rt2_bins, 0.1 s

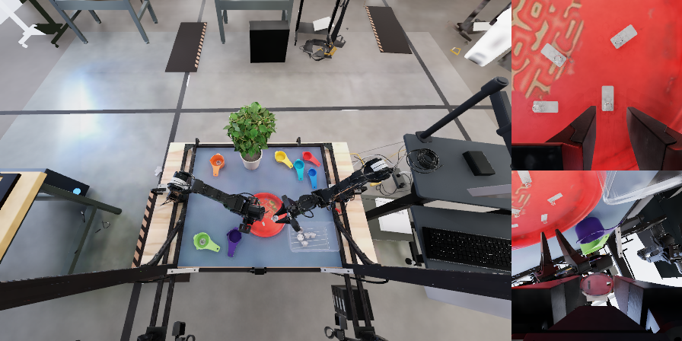R -141 -84 141, -33 87 -38, -90 -16 41, 33. L -119 34 42, -7 -29 -95, -97 25 0, 21. Camera -301 19 1035, 43 0 -90, 0 -100 0

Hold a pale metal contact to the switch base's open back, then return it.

0 128 128 128 128 128 128 255 128 128 125 128 129 128 191
